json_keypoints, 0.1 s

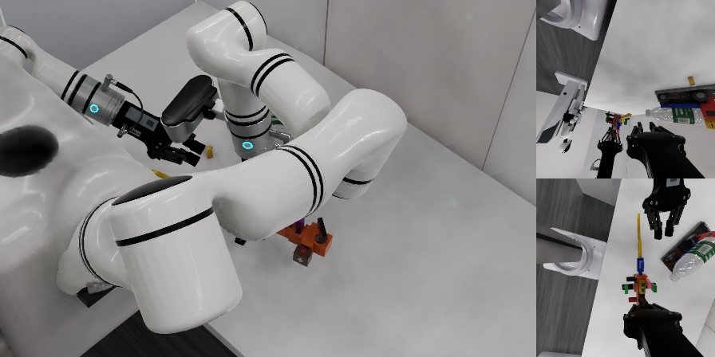R 298 -49 154, 10 -10 -99, 96 28 7, 8. L 304 126 142, 44 -79 -43, 85 52 -10, 18. Camera -194 -531 1012, 47 46 -75, 70 -71 0
{"right": {"points": [285.6, -36.6, 273.2, 284.5, -52.9, 153.5, 311.3, -45.0, 155.5]}, "left": {"points": [252.2, 220.9, 193.6, 320.3, 135.9, 139.8, 288.5, 116.3, 143.7]}}

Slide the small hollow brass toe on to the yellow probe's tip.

{"right": {"points": [285.9, -36.7, 273.3, 288.6, -51.8, 153.9, 307.7, -46.1, 155.3]}, "left": {"points": [270.3, 232.3, 197.1, 342.5, 169.9, 121.7, 313.1, 143.0, 126.5]}}
